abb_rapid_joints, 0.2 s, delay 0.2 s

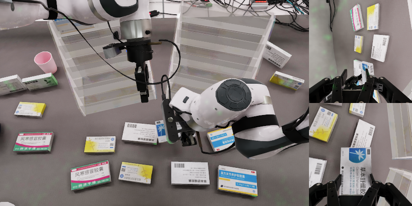R joints 28 16 24 -139 -49 171 -3, 294 -54 97, 22 26 -94, 95 16 27, 69. L joints -31 33 -11 -86 -23 90 -128, 348 52 222, -64 -8 -76, 77 -1 -64, 51. Camera -23 2 799, 52 3 -86, 0 -100 -4
T_ROB_R: MoveAbsJ [28.1,16.0,23.6,-139.3,-49.3,170.9,-3.2], vmax, fine, tool0;
T_ROB_R: g_MoveTo 69.1;
T_ROB_L: MoveAbsJ [-31.3,32.9,-11.4,-86.2,-23.4,90.3,-128.0], vmax, fine, tool0;
T_ROB_L: g_MoveTo 50.7;

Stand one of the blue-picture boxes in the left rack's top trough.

T_ROB_R: MoveAbsJ [48.3,13.4,13.0,-132.5,-82.7,158.0,37.2], vmax, fine, tool0;
T_ROB_R: g_MoveTo 69.3;
T_ROB_L: g_MoveTo 50.4;
